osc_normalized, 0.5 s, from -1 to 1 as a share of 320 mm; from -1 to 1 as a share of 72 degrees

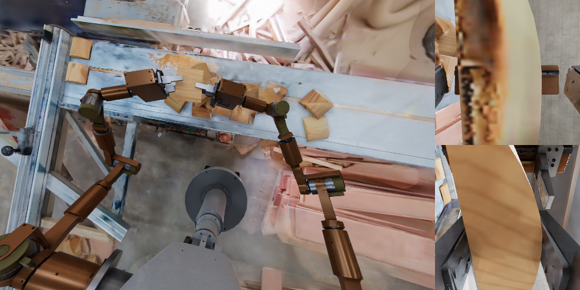R 656 122 237, 5 98 19, 3 -20 98, 28. L 657 189 252, 40 -90 -19, 3 -20 98, 62. Base. Head 12 46. Camera 468 -29 762, 0 8 -100, 20 -98 -8

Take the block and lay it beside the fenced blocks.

[0.001, 0.000, 0.000, 0.000, 0.000, 0.000, 0.61, 0.000, 0.000, 0.000, 0.000, 0.000, 0.000, 0.18, 0.000, 0.000, 0.000, 0.000, 0.000]
